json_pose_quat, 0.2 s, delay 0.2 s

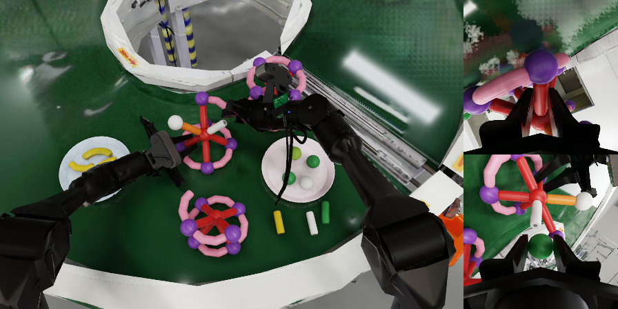R 485 -43 153, 44 65 -62, -8 72 69, 33. L 483 57 47, 58 -74 -35, 80 42 43, 17. Camera 52 -24 838, 44 -2 -90, -6 -100 -1
{"right": {"position": [0.485, -0.043, 0.153], "rotation": [0.224, 0.047, 0.900, 0.372], "gripper": 0.033}, "left": {"position": [0.483, 0.057, 0.047], "rotation": [0.557, 0.526, 0.631, -0.121], "gripper": 0.017}}

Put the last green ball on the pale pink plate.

{"right": {"position": [0.486, -0.048, 0.178], "rotation": [0.242, 0.050, 0.892, 0.379], "gripper": 0.017}, "left": {"position": [0.485, 0.059, 0.047], "rotation": [0.558, 0.526, 0.630, -0.120], "gripper": 0.000}}
